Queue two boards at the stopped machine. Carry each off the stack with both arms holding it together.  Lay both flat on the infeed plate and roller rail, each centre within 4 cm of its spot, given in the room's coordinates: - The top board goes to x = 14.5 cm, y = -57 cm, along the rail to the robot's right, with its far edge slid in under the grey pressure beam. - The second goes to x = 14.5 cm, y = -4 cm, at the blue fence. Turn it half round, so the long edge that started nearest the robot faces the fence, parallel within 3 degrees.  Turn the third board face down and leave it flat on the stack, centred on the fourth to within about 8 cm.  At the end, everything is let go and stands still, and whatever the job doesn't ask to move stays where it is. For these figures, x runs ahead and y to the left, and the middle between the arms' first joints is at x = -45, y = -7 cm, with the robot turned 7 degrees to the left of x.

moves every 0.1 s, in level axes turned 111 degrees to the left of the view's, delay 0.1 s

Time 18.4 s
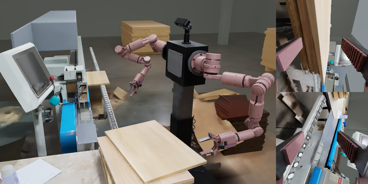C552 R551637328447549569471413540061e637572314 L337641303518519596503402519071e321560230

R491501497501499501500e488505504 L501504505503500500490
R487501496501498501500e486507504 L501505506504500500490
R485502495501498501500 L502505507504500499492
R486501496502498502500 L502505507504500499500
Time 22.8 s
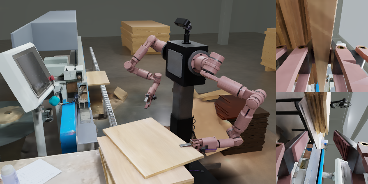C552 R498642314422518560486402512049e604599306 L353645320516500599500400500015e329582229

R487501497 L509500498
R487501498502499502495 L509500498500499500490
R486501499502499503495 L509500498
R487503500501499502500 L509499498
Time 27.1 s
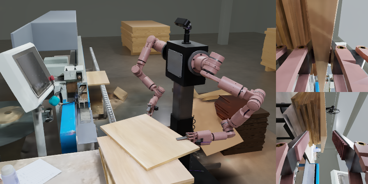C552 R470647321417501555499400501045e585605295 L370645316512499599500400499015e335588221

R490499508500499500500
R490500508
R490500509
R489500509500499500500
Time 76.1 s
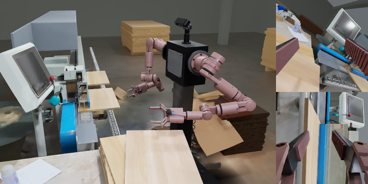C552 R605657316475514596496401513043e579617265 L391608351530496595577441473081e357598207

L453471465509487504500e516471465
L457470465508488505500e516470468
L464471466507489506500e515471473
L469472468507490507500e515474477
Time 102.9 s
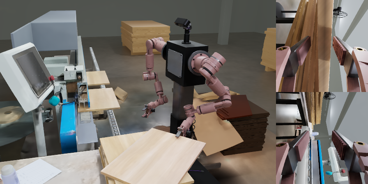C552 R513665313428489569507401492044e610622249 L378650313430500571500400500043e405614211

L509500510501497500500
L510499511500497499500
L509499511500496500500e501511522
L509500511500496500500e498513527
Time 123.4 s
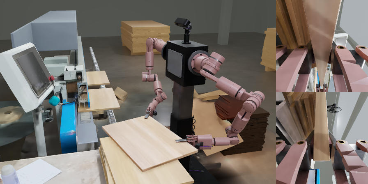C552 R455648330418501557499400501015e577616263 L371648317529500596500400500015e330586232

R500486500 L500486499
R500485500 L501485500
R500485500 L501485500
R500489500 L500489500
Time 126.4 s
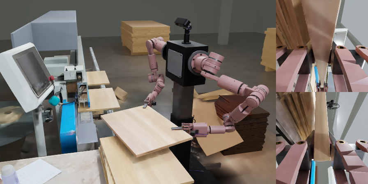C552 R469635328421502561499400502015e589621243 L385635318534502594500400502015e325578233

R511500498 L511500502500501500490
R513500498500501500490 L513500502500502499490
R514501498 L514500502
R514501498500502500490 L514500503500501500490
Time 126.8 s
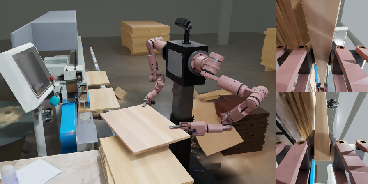C552 R474635328421502562499400502015e593621240 L390635318535502594500400502015e326580232

R514501498 L514500503
R511500498 L511500502500501500490
R511500499 L511500502
R513501499500501500490 L513500503500502500490
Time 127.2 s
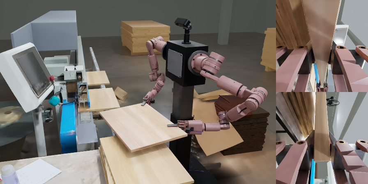C552 R480635327422502563499400502015e597621237 L395635319536502593500400502015e327582232

R514501499 L514500503
R514501499500501500490 L514500503
R514501500 L514500504500501499490
R511501499500501500490 L511500503
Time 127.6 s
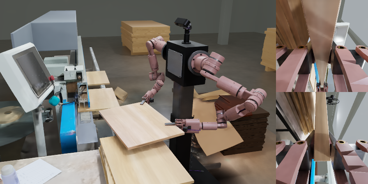C552 R486635327423501564499400502015e601621236 L401635321538502592500400502015e329585232

R511500500 L511500503500502500490
R513500500499501500490 L513500504
R514500500 L514500505
R513501501500502500490 L514500505500501500490
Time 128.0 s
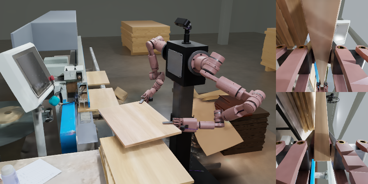C552 R491635327424502565499400502015e605621234 L406636322540502592500400502015e330587232

R513501501 L514500505
R511501500 L511500504500501500490
R511501501 L511500504
R512500501500501500490 L512500505500502499490
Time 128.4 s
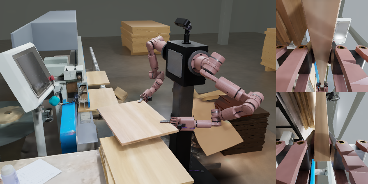C552 R496635328426502567499400502015e609621233 L412636324541502591500400502015e332590232

R513500501 L513500506
R513501501499501500490 L514500506e507508497
R513501502 L514500505500501500490e507508497
R510500502500501500490 L510500504
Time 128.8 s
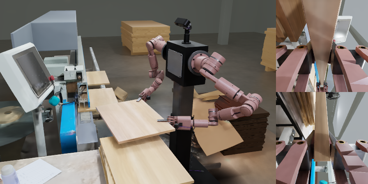C552 R502635329427502568499400502015e612620232 L417636326543502590500400502015e334593233

R510501502 L510499505
R512501502500501500490 L513500506500502500490
R513501502 L514500507
R513501502500502500490 L513499507
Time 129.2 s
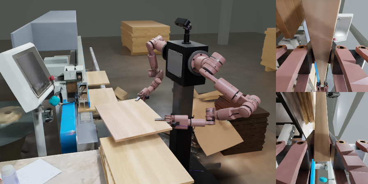C552 R506636329428502569499400502015e616620232 L422636328544502590500400502015e336596233

R513501502 L513500506
R510500502 L511500505500501499490
R510501503 L511500506
R511501503500501500490 L512500507500502500490
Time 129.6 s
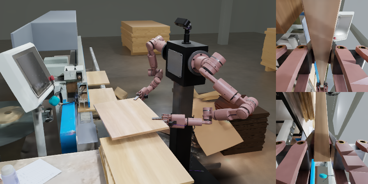C552 R511636331429502570499400502015e619619232 L427636331545501589500400502015e339599234

R512501503 L512500507
R512501504500501500490 L512500507
R512501504 L513500507500501499490
R510500503500501500490 L510499506
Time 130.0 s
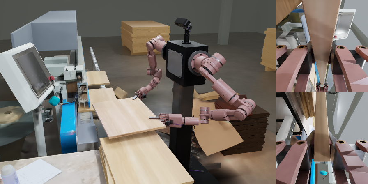C552 R516636332430502571499400502015e623618232 L432636333547501588500400502015e341602236

R510501503 L511499506500501500490
R511501503499501500490 L512500507
R512501503 L513500508500502500490
R512501504500501500490 L513499507
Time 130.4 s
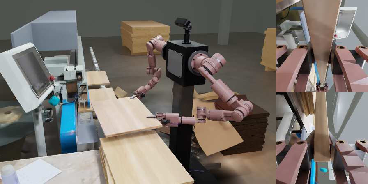C552 R521636334431502572499400502015e626618232 L436637336548502588500400502015e344605237

R512501504 L513500507e509508501
R510501503500501500490 L510500506
R510501503 L510499506500501499490
R511501503500501500490 L512499507
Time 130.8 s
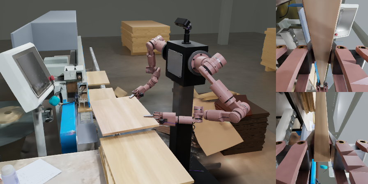C552 R525636335432502573500400502015e630617233 L441637339549502587500400502015e347608239

R512501503 L513500507500502500490
R513501504500501500490 L513500507
R512500504500502500490 L513499508
R509501503 L510499506
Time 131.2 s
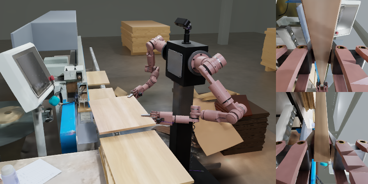C552 R530637336433502574500400502015e634616234 L446637342551502586500400502015e350611241

R510501503e510497505 L511500506500501499490
R511501503 L512500506500502500490
R512501504500501500490 L513499507
R512501504 L513500508
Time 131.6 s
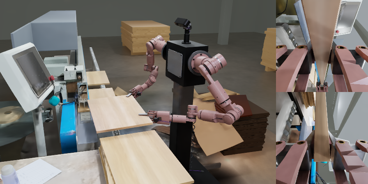C552 R535637338434502575500400502015e637614235 L451637344552502585500400502015e353613244

R512501504500501499490 L513499507501501499490
R510501503 L511499506
R510501503500501500490 L511500506500502500490
R511502504 L512500506
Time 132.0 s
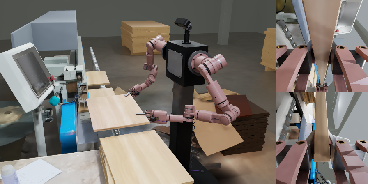C552 R540637340435502576500400502015e640613236 L456637347553501585500400501015e357616246

R511502503500501500490 L512500507
R512502504 L513501507500501500490
R512502504500501500490 L513500508
R510501503 L511500506500501500490
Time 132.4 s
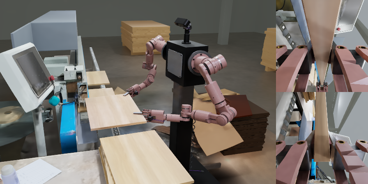C552 R545638341436502577500400502015e643612238 L461638350555501584500400502015e360618249

R509505503 L510503505
R509508503500501500490 L510506505500501499490
R509509503 L511507506
R510508504 L511507506500502500490
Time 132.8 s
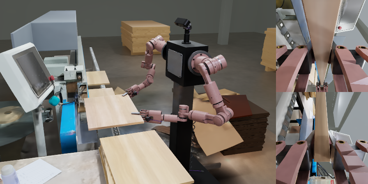C552 R548640342437502578500400502015e646610240 L465640352556501583500400502015e364619252

R510508504500501499490 L511507506
R507507502 L508505505e509503503
R505509502 L505508503
R504512502 L504511502
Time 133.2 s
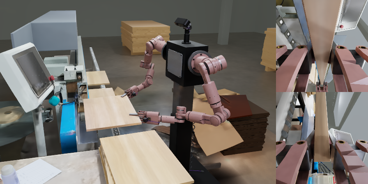C552 R552643344438502579500400503015e647610242 L468644354557502582500400502015e367621255

R503514502 L505513502
R503514502 L504513502
R504514502 L504512502
R503510501 L504509502
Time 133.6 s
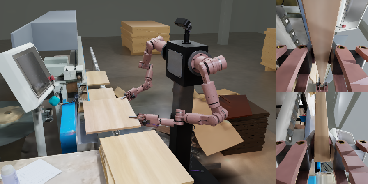C552 R553649344438502579500400503015e647610246 L470649355557502582500400502015e370622257

R502511501 L503510501
R502513501 L502512501
R501514501 L501513501
R501514501 L501513501
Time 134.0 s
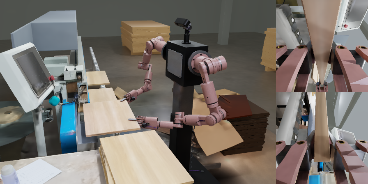C552 R554654345438502579500400503015e645611248 L471654355557502582500400502015e372622259

R502514501 L502513501
R502511501 L502510501e508502499
R501511501 L501510501e509502498
R501513502 L501513501
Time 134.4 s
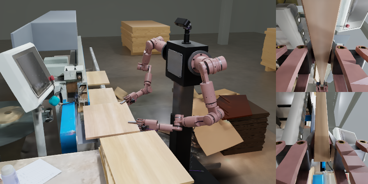C552 R555659345438502579499400502015e643613251 L471660356557502582500400502015e375623260

R502515501 L502514502
R502514501 L502512502
R502514501 L501513501
R501511501 L501510501
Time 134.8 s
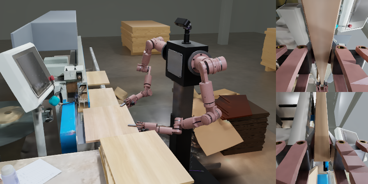C552 R555665345438502579499400502015e640614253 L471666356557502582500400502015e379623262

R501511502 L502510502
R501513502 L501512502e513502501
R502513502 L501512502e514502500
R502512502 L501511502
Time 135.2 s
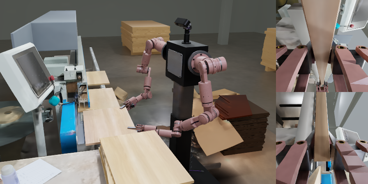C552 R555670345438502579499400502015e636616255 L472671356557502582501400502015e383624264

R501508501 L501507502
R501508501 L500507501
R501509501 L500509501
R501508502 L501508501
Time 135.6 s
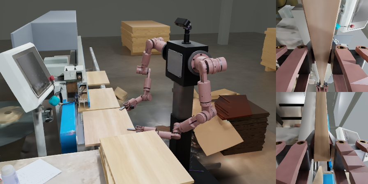C552 R556673346438501579499400501015e632617257 L472673357557500582500400500015e387624265

R501504504 L501503504
R501502506 L501501506
R501501507 L501501507
R501501506 L501501506
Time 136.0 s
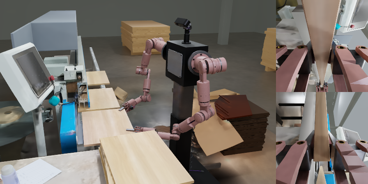C552 R556674348439501579499400501015e630618259 L472674359557500582500400500015e389624267

R502501505 L501501505e505500499
R502501505 L500502505e505500499
R501501504 L499502504
R501501503 L501501503
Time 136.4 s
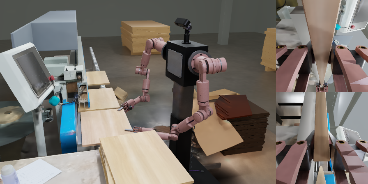C552 R556674350439501579499400500015e630618260 L472674362557500582500400500015e391624268

R501501503 L501501503
R502501503 L500501503
R502501503 L500501503
R501501503 L501502502
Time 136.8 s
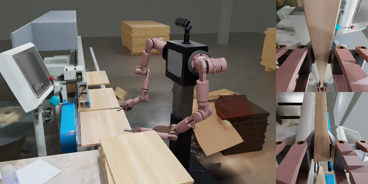C552 R556674352439501579499400500015e630618261 L473674363557500582500400500015e392624269

R501501503 L501502502
R501501503 L500501502
R501501502 L500501502
R501501502 L500502502
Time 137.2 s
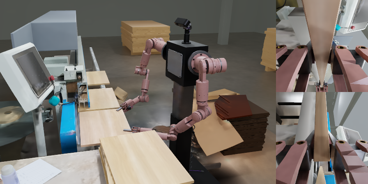C552 R556674353439501579499400500015e629618262 L473674364557500582500400500015e392623270

R501502502 L501501502
R502502502 L501501502
R501501503 L500502502
R501501503 L500501502
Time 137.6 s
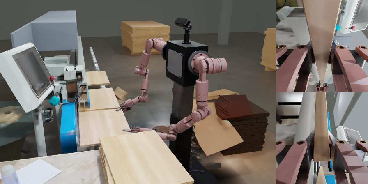C552 R557674354439501579499400501015e629618262 L473674365557500582500400500015e393623271

R501501503 L500501502
R501501502 L500501502
hold
hold
